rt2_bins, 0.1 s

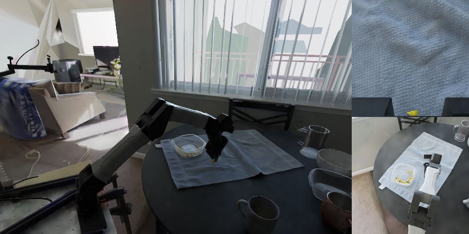R 568 -9 36, 49 17 -86, 27 -96 -4, 14. Camera 7 -527 587, 50 77 -40, 84 -54 0

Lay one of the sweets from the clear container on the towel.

0 127 128 127 128 129 128 219
